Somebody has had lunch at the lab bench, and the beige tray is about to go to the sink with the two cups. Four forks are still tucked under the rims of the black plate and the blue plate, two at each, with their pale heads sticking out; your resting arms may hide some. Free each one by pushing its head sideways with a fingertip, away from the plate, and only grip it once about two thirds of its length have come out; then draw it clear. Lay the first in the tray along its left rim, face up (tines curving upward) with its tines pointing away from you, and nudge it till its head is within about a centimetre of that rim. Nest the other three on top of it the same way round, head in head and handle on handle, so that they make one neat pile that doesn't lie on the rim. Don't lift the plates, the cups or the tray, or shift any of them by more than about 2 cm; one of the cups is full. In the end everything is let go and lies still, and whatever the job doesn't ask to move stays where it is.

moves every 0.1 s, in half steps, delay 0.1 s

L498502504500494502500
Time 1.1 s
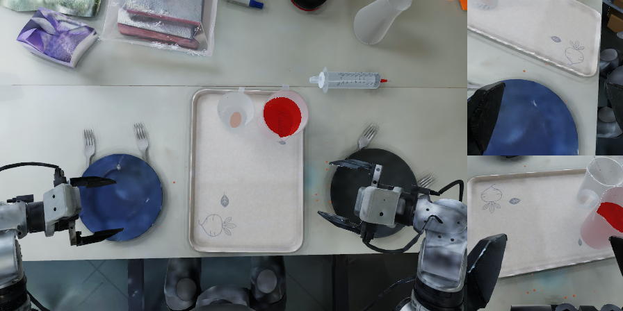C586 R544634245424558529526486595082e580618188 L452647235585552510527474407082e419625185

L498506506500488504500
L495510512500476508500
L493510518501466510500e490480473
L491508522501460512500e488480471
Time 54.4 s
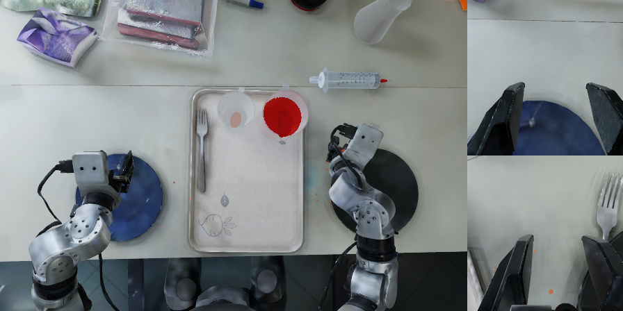C586 R574672268534576556589494454038e569635199 L446656260500565576600498501049e429639192

R557504513494512502500
R549500515494510502500
R551498515494512502500
R546502509494510502500
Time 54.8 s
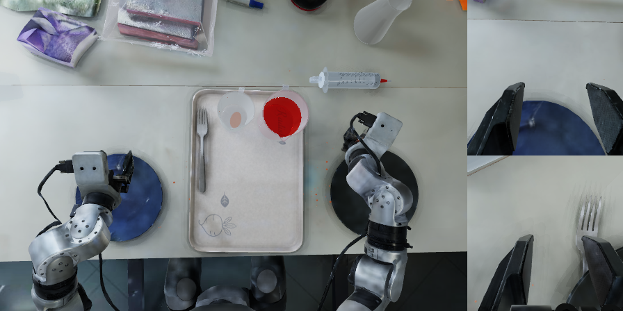C586 R582672272535578552586495450038e568630204 L446656260500565576600498501049e429639192

R540502504496508502500
R534500502496508500500
R532498504498506500500
R528498506498506502500
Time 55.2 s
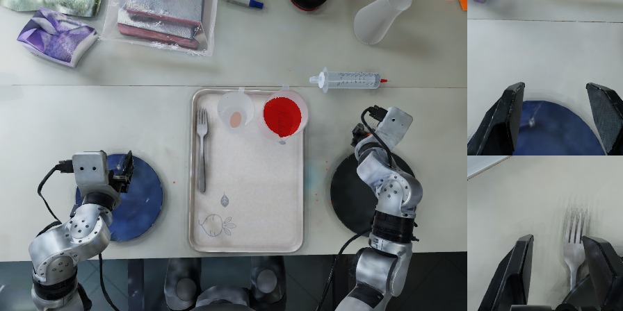C586 R587672274536580549584494447038e567626208 L446656260500565576600498501049e429639192

R526498503498506502500
R530498502498508500500
R522498499
R516498499
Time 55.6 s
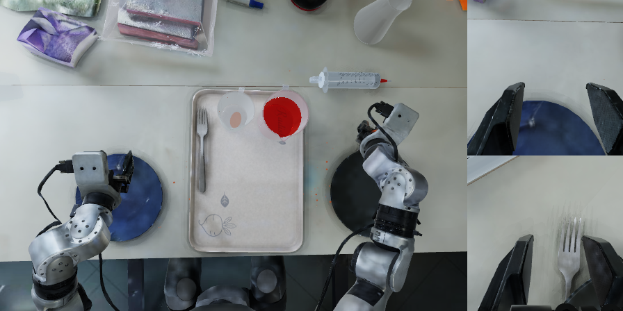C586 R589673275536581547584495445038e566624211 L446656260500565576600498501049e429639192

R510496499
R508494500
R506494502
R506494502
R506494500
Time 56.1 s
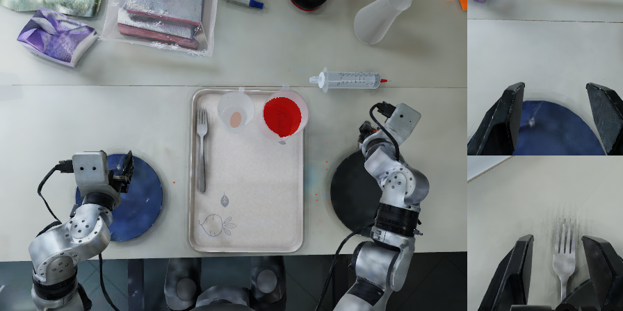C586 R590673274537581546583494445038e566624211 L446656260500565576600498501049e429639192

R506496500
R504496500
hold
hold
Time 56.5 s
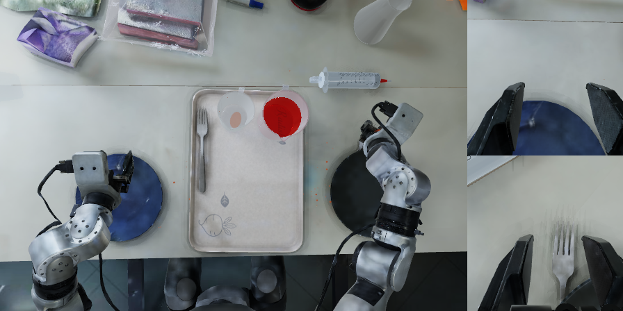C586 R590672275537580547583494444038e566623211 L446656260500565576600498501049e429639192

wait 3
R504514500
R508526500500504500500
R510536499
R506540500498504500500
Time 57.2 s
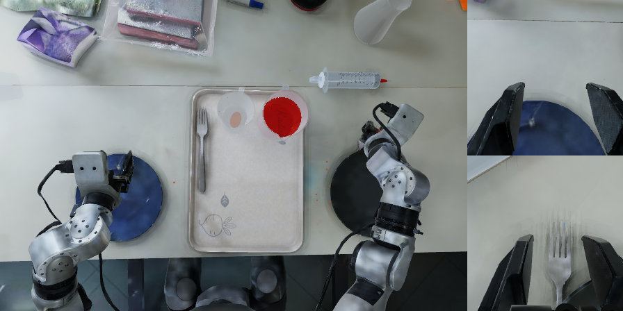C586 R592674274537580546582495443038e566624212 L446656260500565576600498501049e429639192

R504534500
R502532498
R490520505500494498500
R473512514500486498500
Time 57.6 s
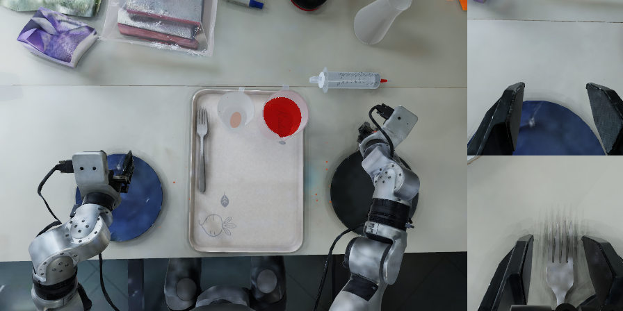C586 R592680274538581546581495442038e563625213 L446656260500565576600498501049e429639192

R457504522502472498500
R444502525504462496500
R434502524504452496500
R435504518504452496500
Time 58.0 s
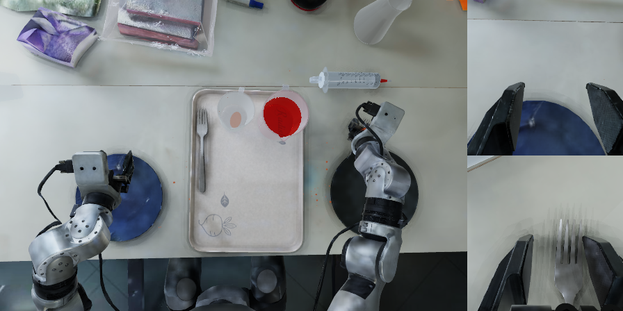C586 R584680279529579554591495458038e563626213 L446656260500565576600498501049e429639192

R435502514504450498493
R435504510504452498493
R438504506504452498500
R438504504504454498500
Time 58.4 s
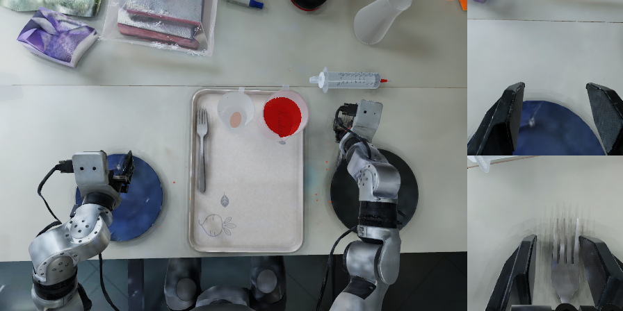C586 R575680282515577562598496482032e564627212 L446656260500565576600498501049e429639192

R444502501504458498500
R448502499504464500500
R460504498502474500500
R472502498502482500500
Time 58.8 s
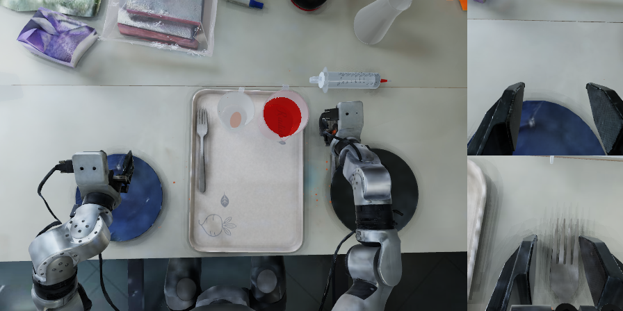C586 R565680283500576566600495505032e565627210 L446656260500565576600498501049e429639192

R491502481498490500500
R506502466496496500500
R509502452492500502500
R501500456492500504500
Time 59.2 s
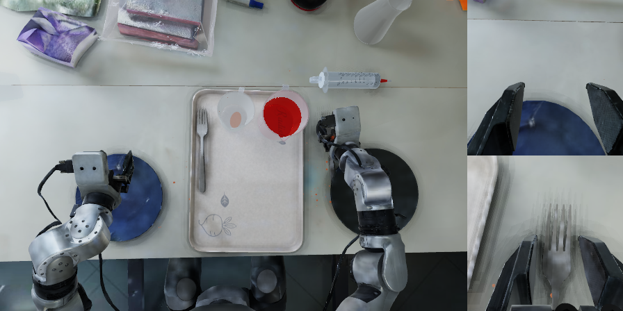C586 R566681279498576565599493512032e567627208 L446656260500565576600498501049e429639192

R496500460492500504500
R496500468494500504500
R496500472496500506500
R497500478496502504500
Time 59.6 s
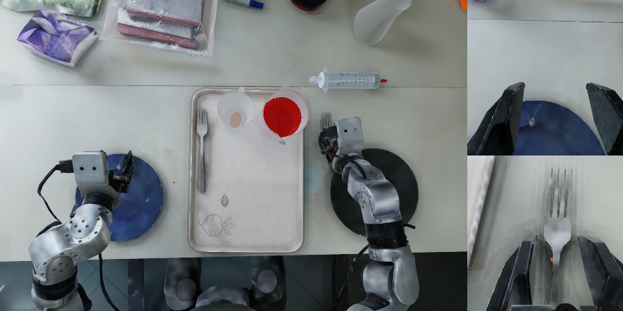C586 R566681272498579561599493512032e571627203 L446656260500565576600498501049e429639192

R499500480496502504500
R499500482496502504500
R499500488
R499500488498502504489
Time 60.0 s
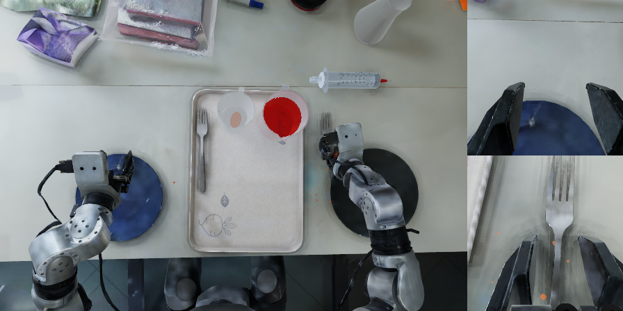C586 R566681269498580559599493513032e573626201 L446656260500565576600498501049e429639192

R501500486500502504489
R501500488500502504494
R496500494
R496500498
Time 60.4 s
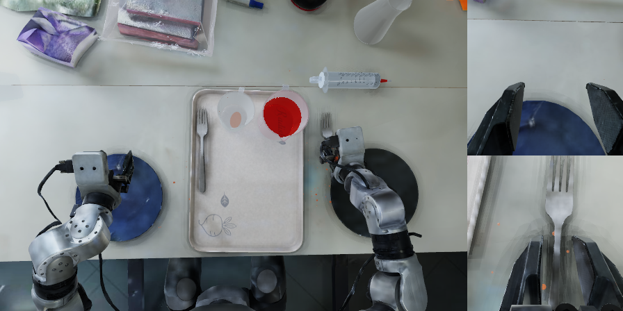C586 R567681267498581559599493513021e574626199 L446656260500565576600498501049e429639192

hold
hold
hold
hold
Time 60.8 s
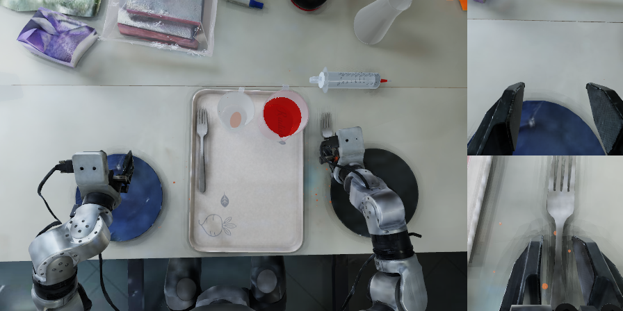C586 R566681267497581559599494512021e574626199 L446656260500565576600498501049e429639192

hold
hold
R500502500500504502500
R502500502500506500500
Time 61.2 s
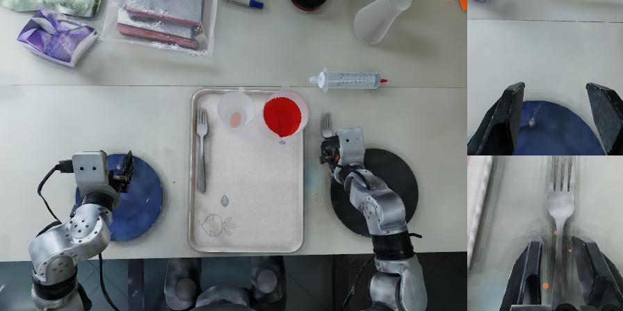C586 R566681267497581559599495512021e574626199 L446656260500565576600498501049e429639192

R502500504500508500500
R502500504500508500500
R500500502500506502479
R500500502500502500479
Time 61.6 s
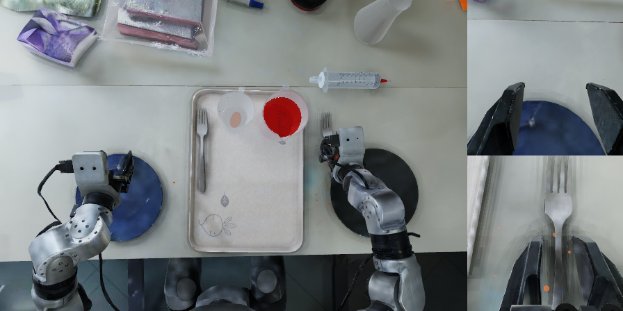C586 R567681268500580560600495507016e573627199 L446656260500565576600498501049e429639192

R500500500500500500491
hold
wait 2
R500494500504500500496
R500488500510500501496
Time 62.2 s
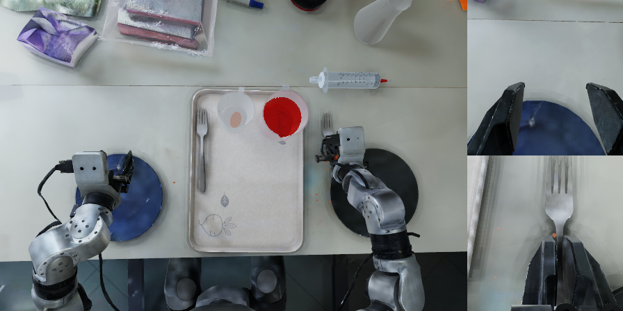C586 R567681268500580560600495507005e574627199 L446656260500565576600498501049e429639192

R490478497516500501496
R482474495520500501496
R462476494516500503496
R450478495510498503496
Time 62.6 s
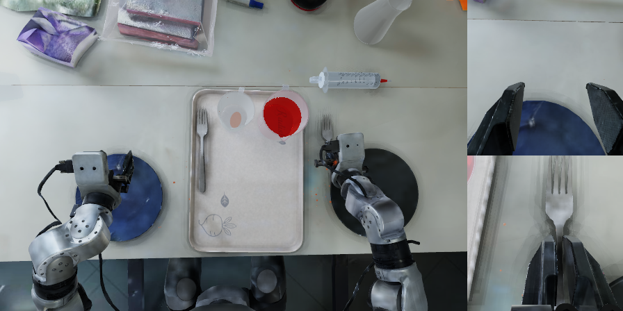C586 R565679266500576565600495506005e575628195 L446656260500565576600498501049e429639192

R455470473
R469464446498498500496
R472462430498496498496
R466462430500492500496
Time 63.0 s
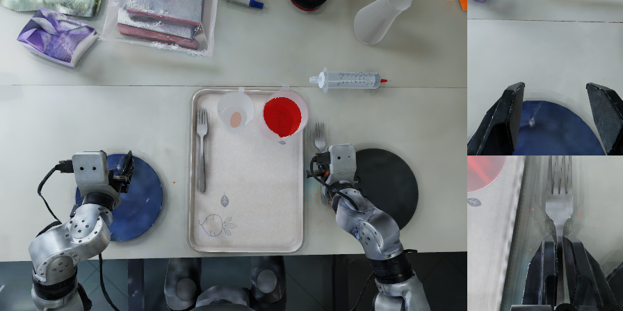C586 R560675258501576565600493506005e577627189 L446656260500565576600498501049e429639192

R469474450500490500496
R460476456504486498496
R451482453504482498496
R458490458502484498496
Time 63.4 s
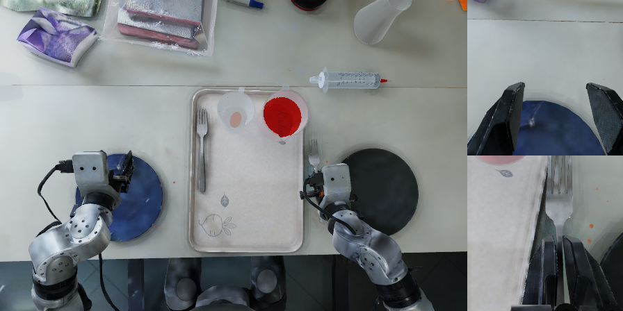C586 R554672248497577564599492514005e580624184 L446656260500565576600498501049e429639192

R448486471504480496496
R435490472504476494496
R439496472502476496496
R433502476500476496496
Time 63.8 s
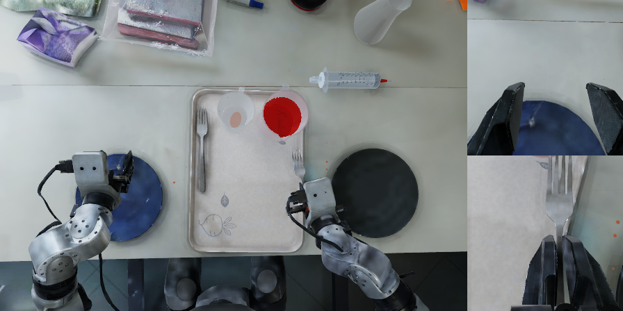C586 R546669245492574566597489524005e580625183 L446656260500565576600498501049e429639192

R429502486502476496496
R419502487502474496496
R420508489498478494496
R420508497498480494496
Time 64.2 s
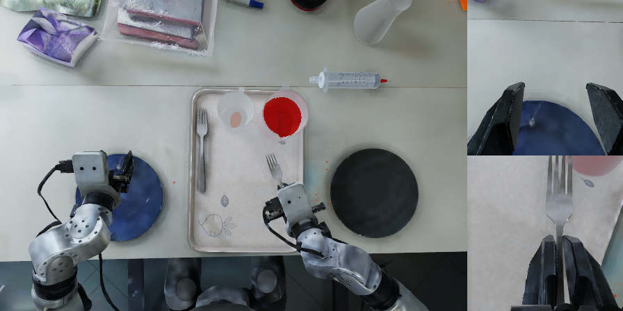C586 R533668245484572568592486536005e576629189 L446656260500565576600498501049e429639192

R416512501496482496496
R450516497494488494496
R452516505494494496496
R447512519494500496496
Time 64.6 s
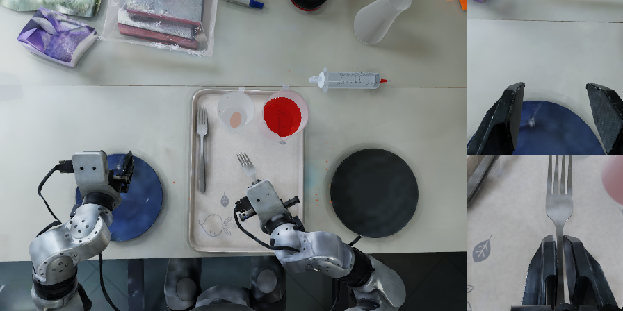C586 R520667247480571567589484544005e569635199 L446656260500565576600498501049e429639192

R426510528
R455514515494500498496
R459516522494508498496
R454512535494518500496
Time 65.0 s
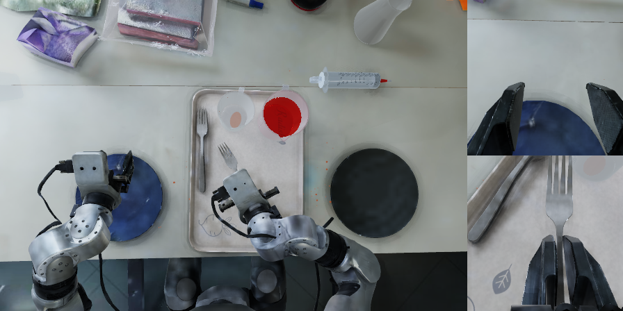C586 R511668251480572566589484543005e559638207 L446656260500565576600498501049e429639192

R437508542494522504496
R453514543490530501496
R462514542490532501496
R474510537492528502496
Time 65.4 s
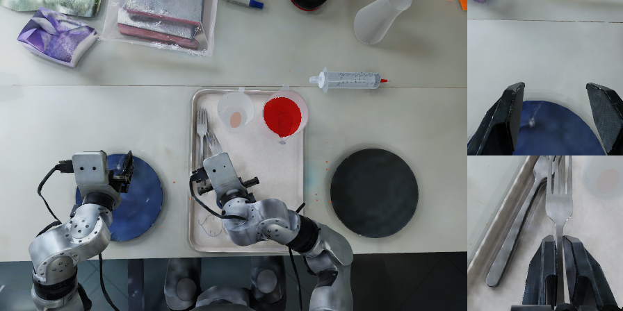C586 R501670258487575565594489532005e548639213 L446656260500565576600498501049e429639192

R482508533494528502496e448506507
R486504529496526502496e450506503
R484500529498524504496
R495500526500518500496
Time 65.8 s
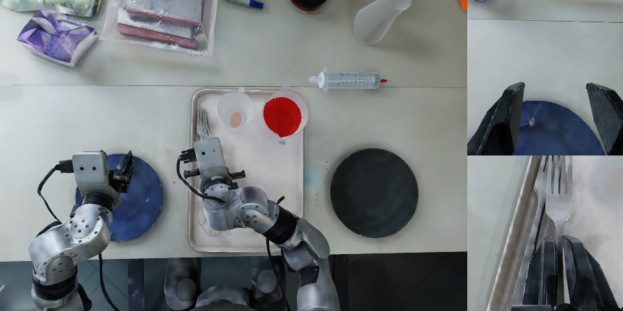C586 R497672262496579562598492516005e539640215 L446656260500565576600498501049e429639192

R491498522500516502496
R489498517500516502496
R487496517500518502496
R489496517500518502496
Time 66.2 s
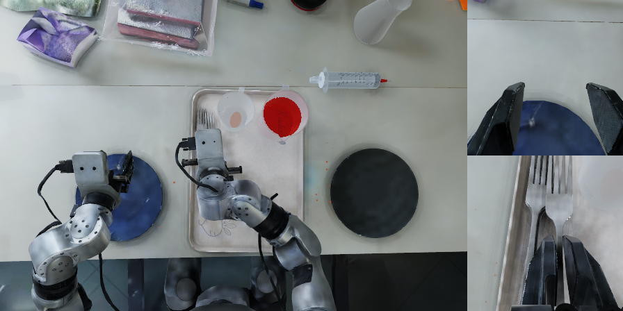C586 R497673266503580560600493503005e534639216 L446656260500565576600498501049e429639192

R489496517500516502496
R491494512502510502496
R492494508
R490492503
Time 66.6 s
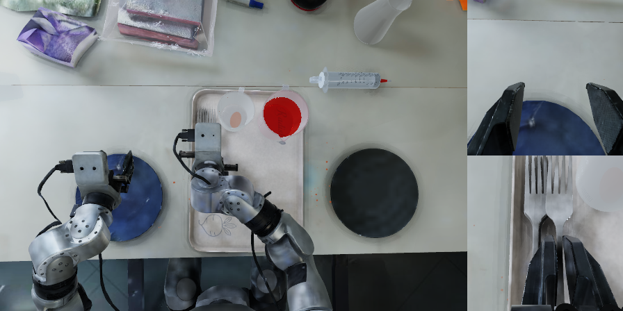C586 R496674267507581558600495495005e531638216 L446656260500565576600498501049e429639192

R492492504504496498496
R492490502504496498496
R490490501504496498496e490502497
R490492501
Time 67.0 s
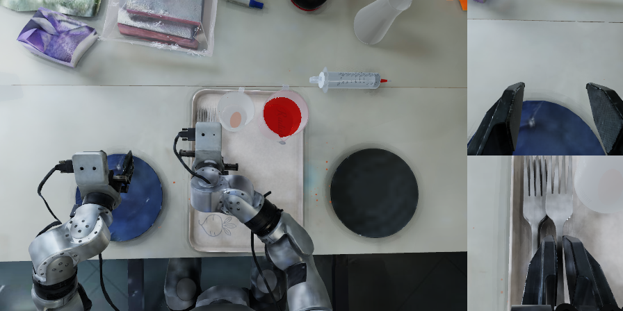C586 R496673268508581558600494495005e531638216 L446656260500565576600498501049e429639192

R494494502
hold
hold
hold
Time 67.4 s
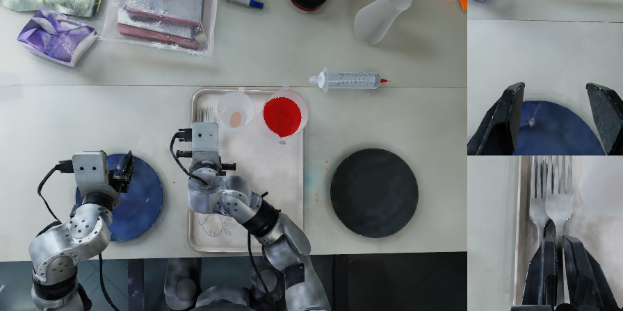C586 R495672268507580559600494496005e530638216 L446656260500565576600498501049e429639192

hold
R492502500
R486504499502500502496
R482504501
R482502503
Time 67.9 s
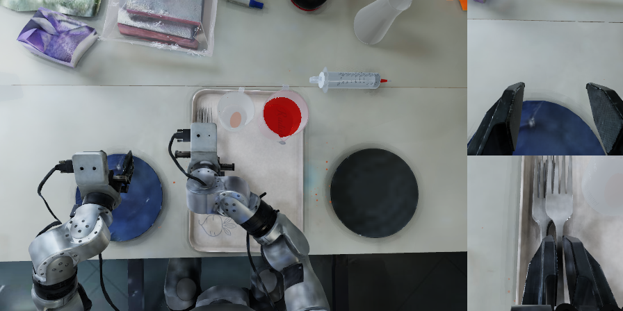C586 R494673268507580560600494496005e529638216 L446656260500565576600498501049e429639192

R488504501
R494504502
R496506502
R496508502
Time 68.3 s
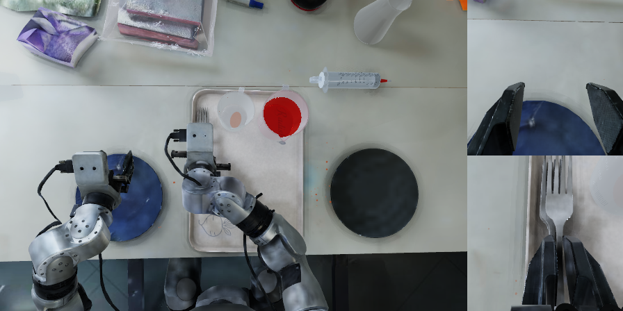C586 R492673268507580560600495496005e528638216 L446656260500565576600498501049e429639192

R496510500
R496508500
R498506498
R500506498
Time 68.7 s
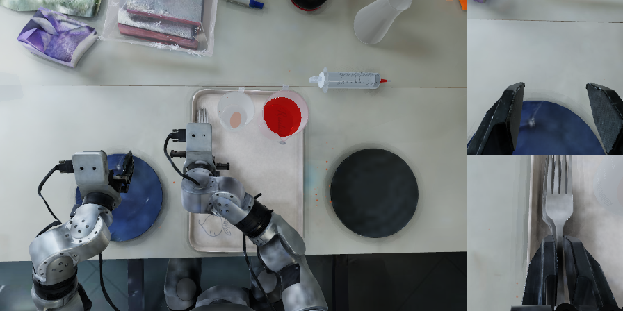C586 R492674268507579560600495496005e527638216 L446656260500565576600498501049e429639192

R500504498
hold
hold
R498502500500500500514
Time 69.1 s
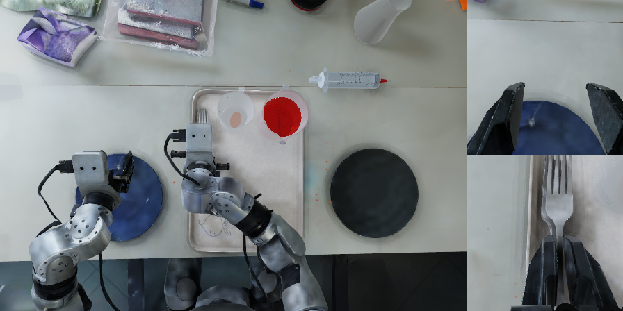C586 R492675268507580560600495496005e527638216 L446656260500565576600498501049e429639192

R498502500500500500511
R500502500500500498508
hold
hold
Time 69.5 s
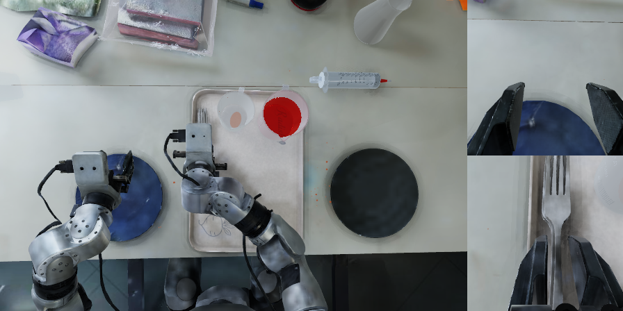C586 R492675268507580560600494496015e527638216 L446656260500565576600498501049e429639192

hold
R500484500
R500468500
R512460495508492502500
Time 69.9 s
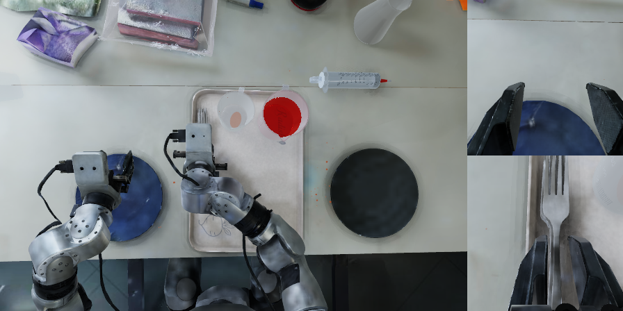C586 R493673268509579561600492496015e529639215 L446656260500565576600498501049e429639192

R525460489514484505500
R543462482522476507535
R547458477524470507535
R550452471526470507523
